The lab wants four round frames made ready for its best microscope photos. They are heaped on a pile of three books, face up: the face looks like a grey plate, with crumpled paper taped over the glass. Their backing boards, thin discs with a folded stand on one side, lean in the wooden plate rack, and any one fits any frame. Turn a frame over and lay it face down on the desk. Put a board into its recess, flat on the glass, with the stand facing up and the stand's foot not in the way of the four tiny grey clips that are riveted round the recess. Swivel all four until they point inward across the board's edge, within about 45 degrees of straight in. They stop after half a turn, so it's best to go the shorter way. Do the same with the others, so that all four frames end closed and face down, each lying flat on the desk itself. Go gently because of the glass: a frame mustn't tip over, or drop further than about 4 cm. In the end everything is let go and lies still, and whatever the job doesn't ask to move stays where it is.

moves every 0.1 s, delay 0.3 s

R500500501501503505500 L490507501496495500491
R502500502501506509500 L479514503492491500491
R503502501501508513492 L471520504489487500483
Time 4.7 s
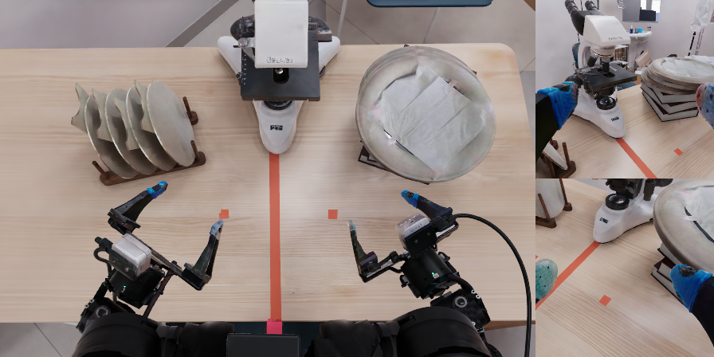C570 R540701312454530584586493550093e567665217 L470674307557484581582500442093e433666213

R503502502502509515492 L467521504488485500487
R502503502501506510495 L476516502492490501492
R501502502501506510494 L476516501492490501486
R502500503502508513495 L470520502489487500487
R501502502501506510500 L476515502491490500493
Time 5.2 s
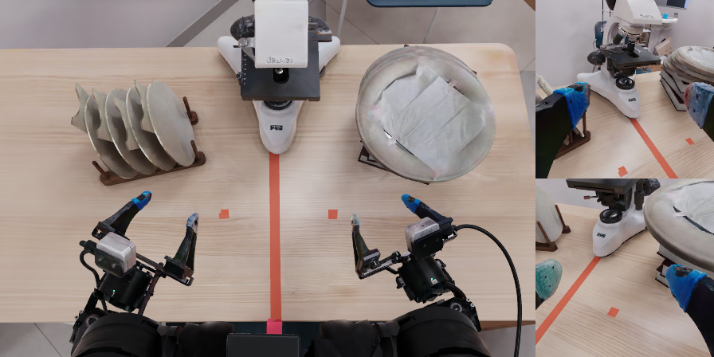C570 R541701312459520589591508540086e563667216 L461681308544495590589491456074e434664211

R501503502501506510495 L476515501492490501487
R502501503502507514495 L469518502490487501487
R501502502501505510500 L475515501491490500492
R501502503502506510495 L475514500492490500487
R502501503502508513495 L469519500489487500488
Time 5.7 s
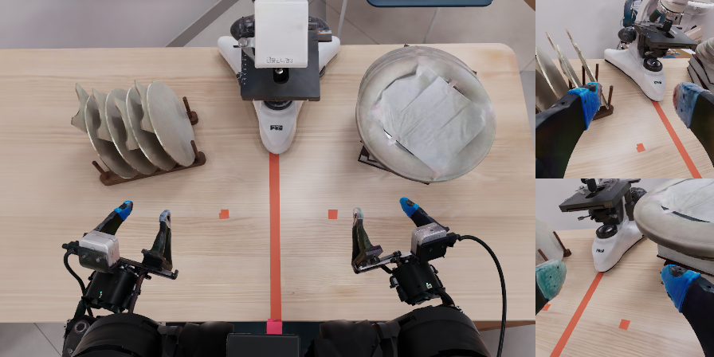C570 R541702313467510594592525530078e558670216 L450688309527509596595485474053e436663209

R501503502501506510500 L475515500492489501492
R501502503502506510495 L475513501492490501486
R502502504502508514495 L469517501490487500487
R501502503501505511500 L474512501493490500493
R501502503502505510495 L475512501493490500500
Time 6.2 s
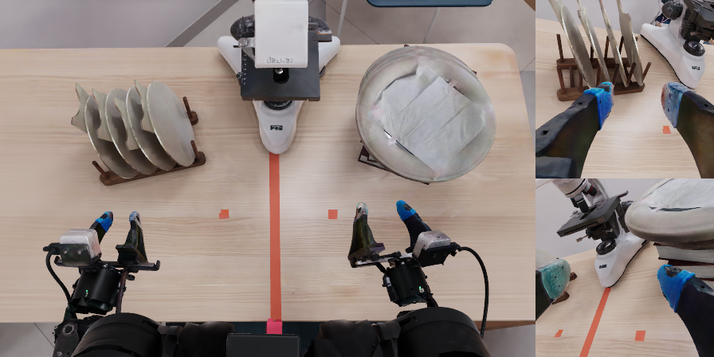C570 R542702314477502597589541520071e552672216 L438696309510525596598481495035e437663209

R502501504503508513495 L469516501490487500500
R500503503501506510500e499503504 L475511501493490501500
R501502503501505510494e502503504 L475510501493491501500
R501502503502506512495 L470514500490488500500
R501502503502505509500 L474510501493490500500
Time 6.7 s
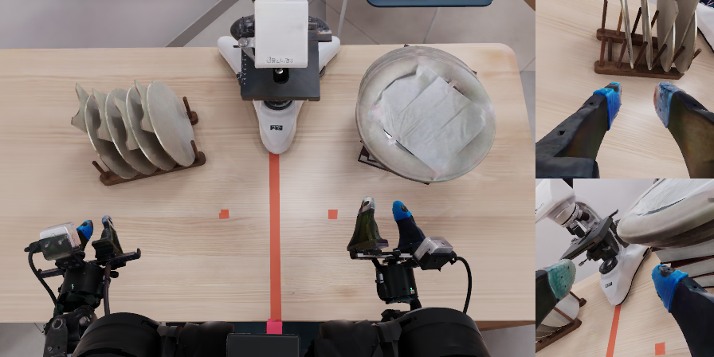C570 R543703315490494599580559511064e547675217 L426705308492541591597481517026e436666211

R500503503502505510495 L478508502495492500500
R502502503502507511495e500504505 L478509501494492500500
R500502503501506511500e503503505 L479507501494492501500
R499503503502506512495 L487502501497496501500
R503502504503508514495 L494500501
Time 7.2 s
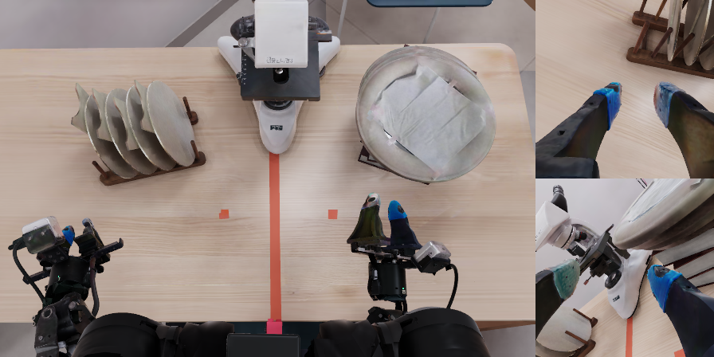C570 R544703317505490599567574504055e544677219 L414712308478555581592484536026e435668214

R502503505503509516495 L497499501
R501502505503509517500e497506509 L497499501
R501502505503510517500e501506510 L497499501
R499503505503508515500 L497499501
R501503506503509515500 L497499500
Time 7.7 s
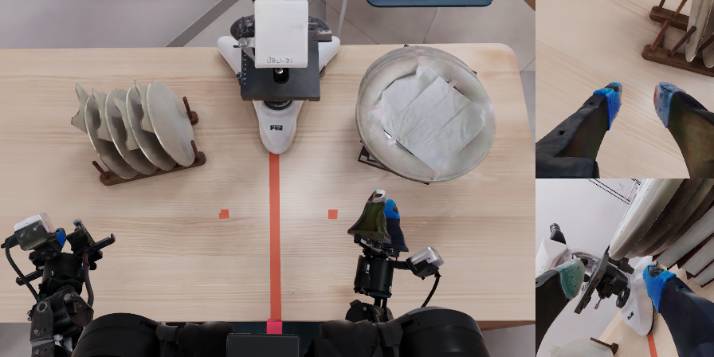C570 R544704318520489597548588500049e541679221 L412713308475557578591485539026e434669216

R502503506503510516500
R501502506503509517500e498506512
R503502506504509517500e501506513
R500501508504507513500
R502501508503507511500
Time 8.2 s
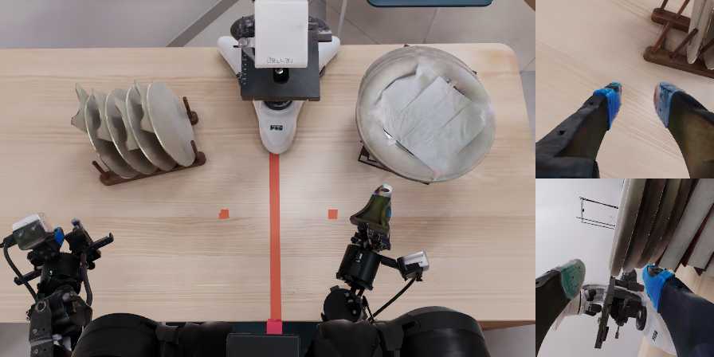C570 R545705320540494591520598498048e537681225 L411713308475557578591486540026e434669216

R501501504501504507500
R502500502e503502504
Re505501502
R500499502
R501499502
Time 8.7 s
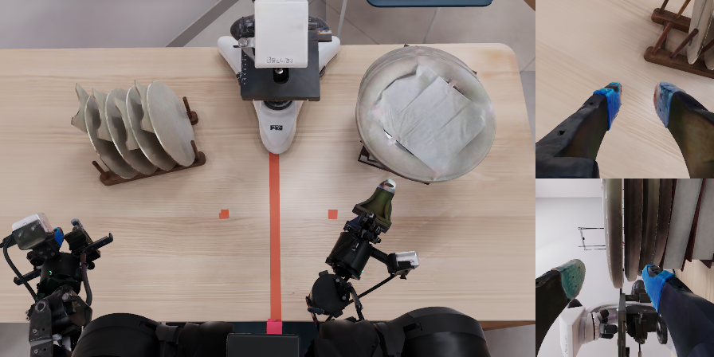C570 R545706322551500586500600500048e535683229 L411712308474557578591486540026e434669216

hold
hold
hold
hold
hold
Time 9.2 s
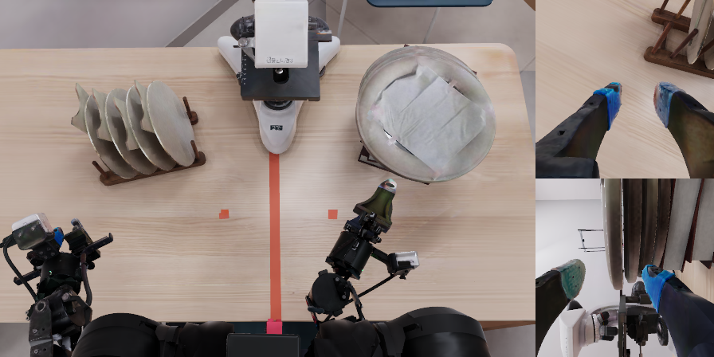C570 R545706322551500586500600501048e536683230 L411712308474557578591486540026e434669216

R504500506
R508500513
R510500516
R512501516
R512501516
R511500515
R508500509
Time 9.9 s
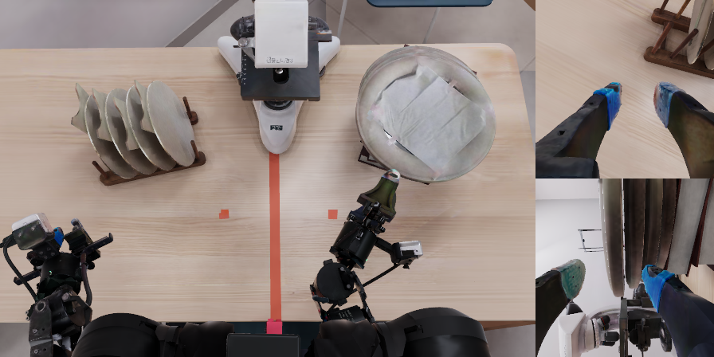C570 R547706327550500586499600501048e537684233 L411712308474557578591486540026e434669216

R505501503500501499460
R503502500500501499460
R502501500500500500466
R502503499499500501482
R502503499499500501482
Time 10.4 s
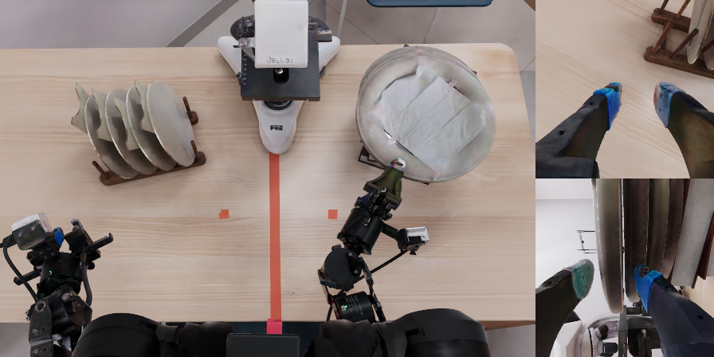C570 R550705332550499586500600502026e538685237 L411712308474557578591486540026e434669216

R502502499499501501482
R501497499
R501492499
R499487496
R497483492e493497488
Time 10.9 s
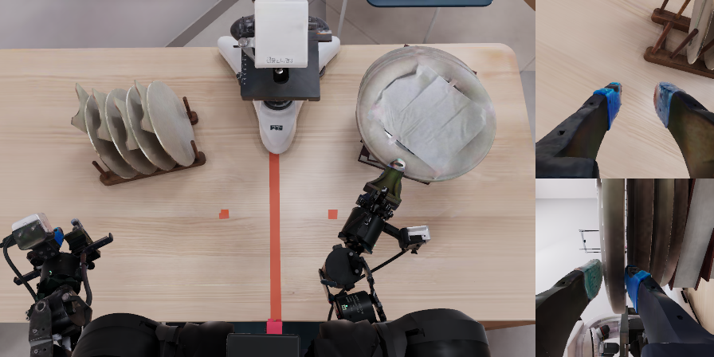C570 R551705333550499586500600501019e538685237 L411712308474557578591486540026e434669216

R496486494e493497491
R498489498503500499490
R500491501503500498490
R500491501503500498490
R500492501503500499490
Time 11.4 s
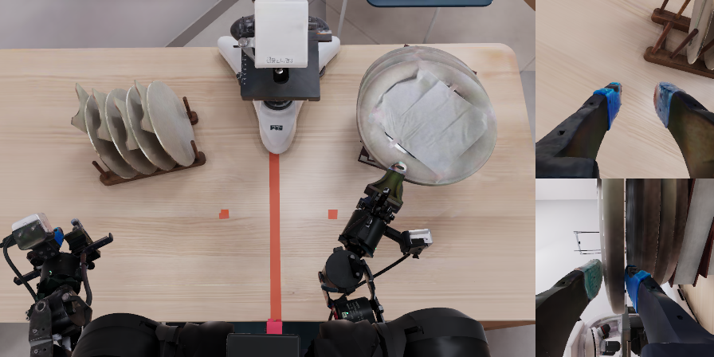C570 R550703330551503586499600497019e537685234 L411712308474557578591486540026e434669216

R499492501503500499490
R500492501503500499490
R499492501503500499490
R500494501
R500496501
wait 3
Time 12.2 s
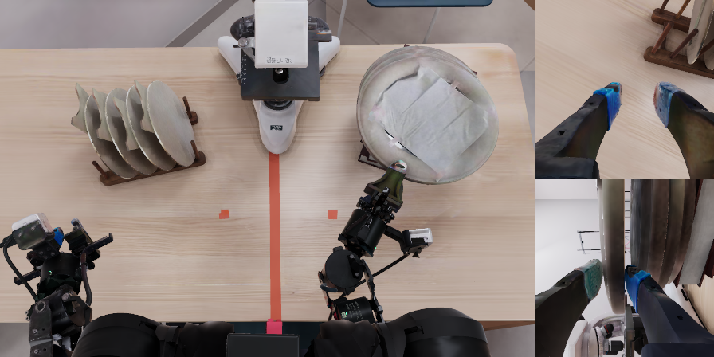C570 R550702330551501586500600499019e537684234 L411712308474557578591486540026e434669216

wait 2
R499491495503500494490
R498483490505500489490
R496477484507500486490
R494477481506500484490
R494474481507500482490
R495474481507500483490e522496493
R495475482508501483490e525496495
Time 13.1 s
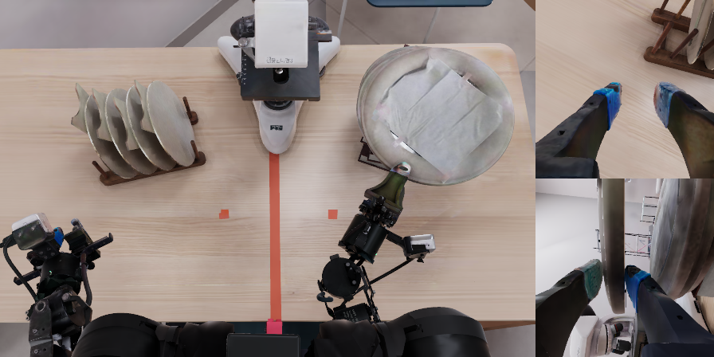C570 R550693326551485585516598508019e538684231 L411712308474557578591486540026e434669216

R493475482508501482490
R492477483507501482490
R495478483507502482490
R495479484507503483490
R494480484507503483490
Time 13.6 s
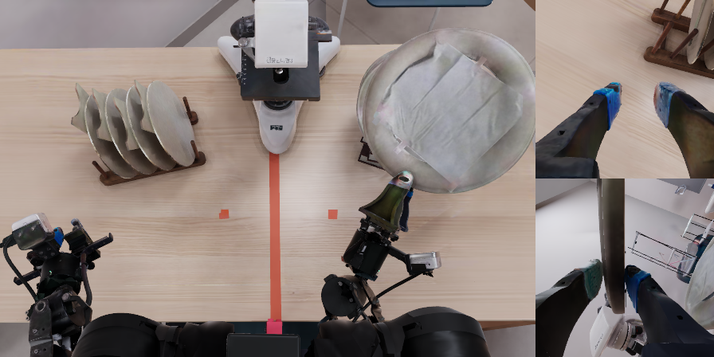C570 R547677317541453578549584525019e545682228 L411712308474557578591486540026e434669216

R492482485507503483490
R491483486508503482490
R491484488508504482490
R492486489508504482490
R491488491508503483490
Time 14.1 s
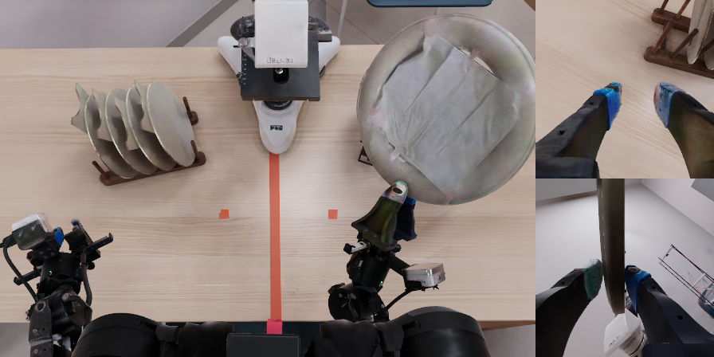C570 R543666311526433569569563535019e548680226 L411712308474557578591486540026e434669216

R489489492508503482490e499500500
R488493494507504482490e496501500
R489496495507504483490
R489498496507504484490
R487498496508503483490
